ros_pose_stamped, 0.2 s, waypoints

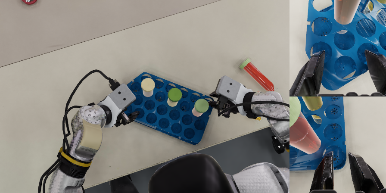R 219 -191 53, 47 55 -69, 72 -69 -6, 20. L 285 19 52, 16 -65 -75, -96 -28 3, 54. Camera 86 55 963, 22 -9 -97, -37 -93 0
right_pose: {position: {x: 0.2194, y: -0.1913, z: 0.0527}, orientation: {x: -0.851, y: -0.351, z: -0.347, w: 0.179}}
right_gripper: {position: 0.0204}
left_pose: {position: {x: 0.2852, y: 0.0192, z: 0.0524}, orientation: {x: 0.751, y: -0.556, z: 0.276, w: 0.225}}
left_gripper: {position: 0.0538}

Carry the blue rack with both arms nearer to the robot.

right_pose: {position: {x: 0.2184, y: -0.1989, z: 0.0739}, orientation: {x: -0.844, y: -0.356, z: -0.360, w: 0.174}}
right_gripper: {position: 0.0208}
left_pose: {position: {x: 0.2830, y: 0.0269, z: 0.0724}, orientation: {x: 0.745, y: -0.559, z: 0.279, w: 0.232}}
left_gripper: {position: 0.0549}
